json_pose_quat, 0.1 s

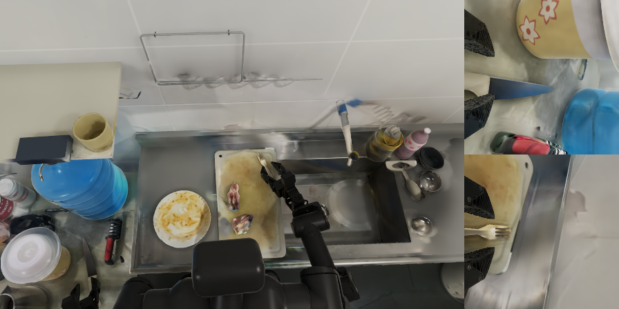R 546 -197 171, 84 35 -40, 39 -92 0, 41. L 107 602 46, 73 33 -60, 41 -91 -1, 52. Camera 35 -14 1513, 39 -2 -92, -5 -100 0
{"right": {"position": [0.546, -0.197, 0.171], "rotation": [0.108, -0.820, -0.166, -0.537], "gripper": 0.041}, "left": {"position": [0.107, 0.602, 0.046], "rotation": [0.098, -0.874, -0.188, -0.436], "gripper": 0.052}}

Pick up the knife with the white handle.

{"right": {"position": [0.543, -0.199, 0.167], "rotation": [0.106, -0.822, -0.162, -0.535]}, "left": {"position": [0.108, 0.597, 0.043], "rotation": [0.100, -0.871, -0.193, -0.440]}}
